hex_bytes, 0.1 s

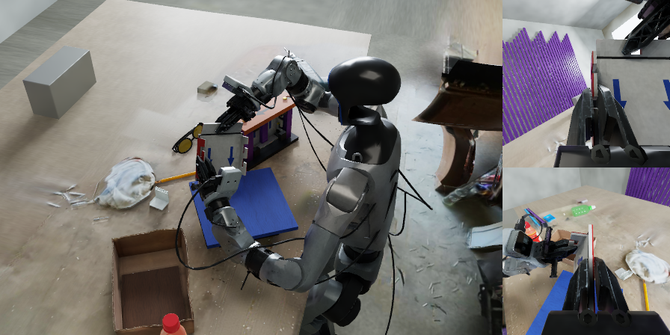R -75 759 998, -74 36 -57, -59 8 80, 5. L -111 799 931, -36 -44 82, 77 36 53, 5. Camera 1047, 0 66 75, 100 0 0

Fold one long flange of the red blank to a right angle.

7CE7F585778F7CF74EFFF7BE7F27CF83E7927DBFFF
